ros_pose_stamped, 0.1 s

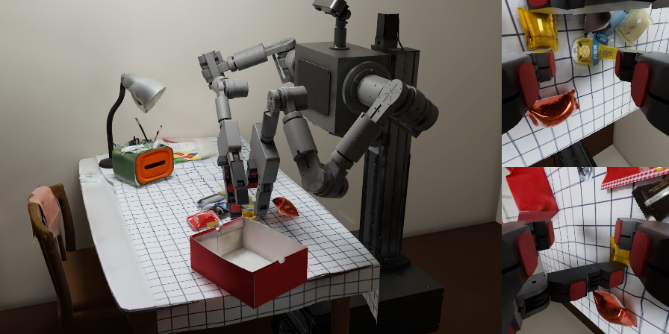R 375 60 64, 8 67 -74, -7 -74 -67, 106. L 282 -31 46, -5 -47 -88, -13 -87 47, 106. Camera 943 1740 851, -32 -88 -34, -94 34 0
right_pose: {position: {x: 0.3750, y: 0.0595, z: 0.0637}, orientation: {x: -0.931, y: 0.047, z: -0.022, w: 0.361}}
right_gripper: {position: 0.1060}
left_pose: {position: {x: 0.2816, y: -0.0315, z: 0.0458}, orientation: {x: 0.968, y: -0.068, z: -0.008, w: 0.241}}
left_gripper: {position: 0.1060}

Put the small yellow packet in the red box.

right_pose: {position: {x: 0.3748, y: 0.0593, z: 0.0641}, orientation: {x: -0.931, y: 0.048, z: -0.022, w: 0.361}}
left_pose: {position: {x: 0.2832, y: -0.0322, z: 0.0459}, orientation: {x: 0.967, y: -0.070, z: -0.006, w: 0.244}}
